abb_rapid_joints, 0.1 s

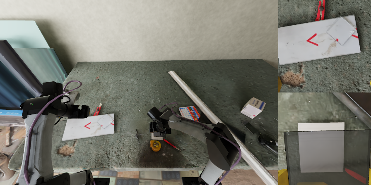R joints 41 100 71 -50 12 44, 292 -101 83, 28 -4 -96, -8 -100 1, 81. L joints 14 76 98 -82 5 12, 274 362 320, 51 3 -86, 1 -100 -3, 94. Camera -85 30 822, 71 1 -71, 0 -100 -1
T_ROB_R: MoveAbsJ [41.2,100.4,71.4,-49.6,12.3,44.2], vmax, fine, tool0;
T_ROB_R: g_MoveTo 80.6;
T_ROB_L: MoveAbsJ [13.6,76.0,98.5,-82.4,4.9,12.1], vmax, fine, tool0;
T_ROB_L: g_MoveTo 94.4;

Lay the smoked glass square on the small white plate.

T_ROB_R: MoveAbsJ [41.2,102.3,70.6,-47.6,12.3,44.3], vmax, fine, tool0;
T_ROB_R: g_MoveTo 74.4;
